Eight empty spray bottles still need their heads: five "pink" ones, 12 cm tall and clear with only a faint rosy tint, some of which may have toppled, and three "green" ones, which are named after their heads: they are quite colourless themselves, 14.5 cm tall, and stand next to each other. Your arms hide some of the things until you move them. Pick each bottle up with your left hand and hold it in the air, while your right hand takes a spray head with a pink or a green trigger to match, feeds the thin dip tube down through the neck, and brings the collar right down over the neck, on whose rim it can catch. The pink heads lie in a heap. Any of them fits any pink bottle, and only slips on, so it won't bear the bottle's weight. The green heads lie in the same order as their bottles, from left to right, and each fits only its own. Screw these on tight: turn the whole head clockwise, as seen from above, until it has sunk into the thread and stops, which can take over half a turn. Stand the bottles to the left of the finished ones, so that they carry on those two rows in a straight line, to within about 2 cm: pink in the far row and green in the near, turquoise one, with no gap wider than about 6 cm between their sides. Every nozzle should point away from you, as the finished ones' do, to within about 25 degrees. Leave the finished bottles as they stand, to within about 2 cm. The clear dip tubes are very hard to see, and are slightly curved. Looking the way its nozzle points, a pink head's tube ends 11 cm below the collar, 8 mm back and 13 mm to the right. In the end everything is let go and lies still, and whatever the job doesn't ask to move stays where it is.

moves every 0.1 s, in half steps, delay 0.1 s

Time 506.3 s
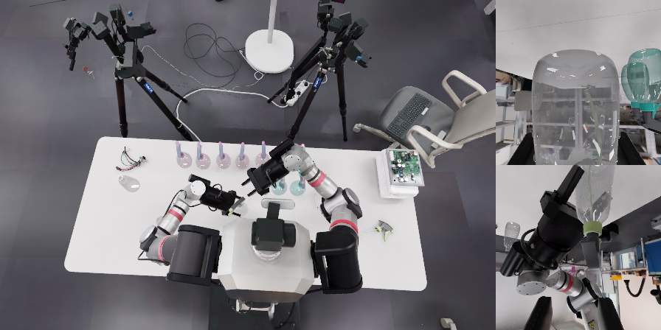C571 R495763313429559462548502412038e584746296 L491808302583552479525500597065e414753261

hold
hold
R494500498503498499500e496496505
R482494490504494495500e488488517
R469488480506488489500e474474534
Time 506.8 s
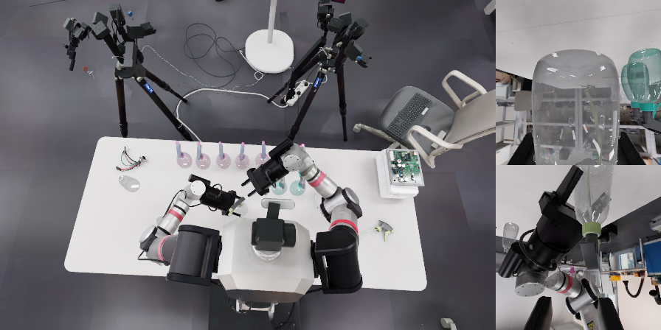C571 R494763312431561461550502413038e582743298 L491808302583552479525500597065e414753261

R458486468512480483500e460458546
R454488460516476476500e451444556
R458494455520476471500e442432557
R468502456526476464500e437420553
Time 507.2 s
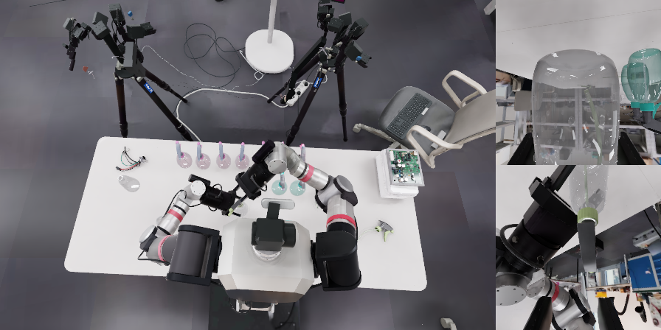C571 R486761304449575459563500422038e574733307 L491808302583552479525500597065e414753261

R478510464531478462500e434412548
R491516474534482460500e433406537
R506520489537486462500e437408526
R514520502539490464500e440412517
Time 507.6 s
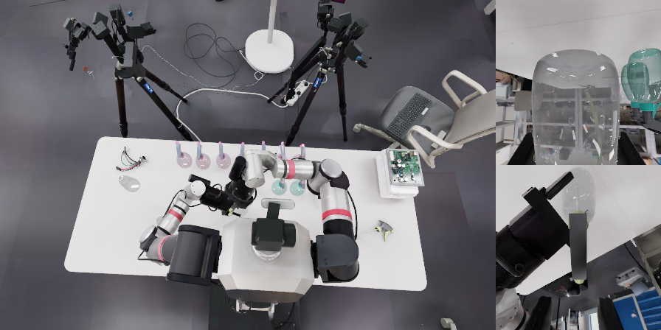C571 R484764299478594474572498430038e561716315 L491808302583552479525500597065e414753261

R519518514536494467500e447418508
R519512521532496472500e456432501
R517506520525498481500e467450498
R510504514516500488500e482470498
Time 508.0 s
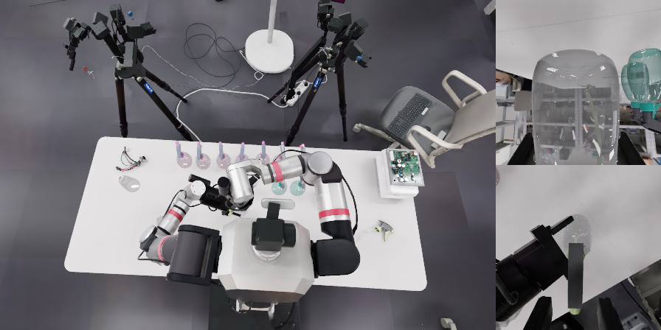C571 R487766303498600496573499432038e553702317 L491808302583552479525500597065e414753261

R504502506508500496500e492488499
hold
hold
hold
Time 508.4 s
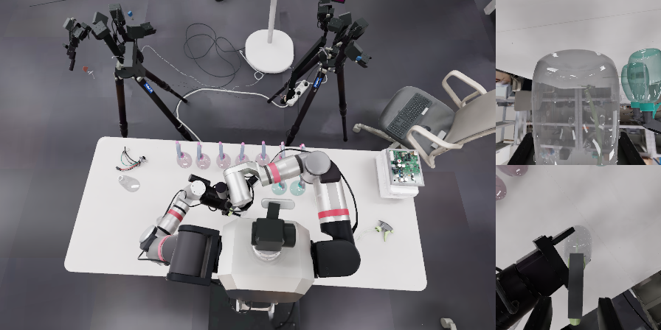C571 R488767303500600499573500432038e551700317 L491808302583552479525500597065e414753261

hold
R500510500
R502518501
R503516499
R501514498
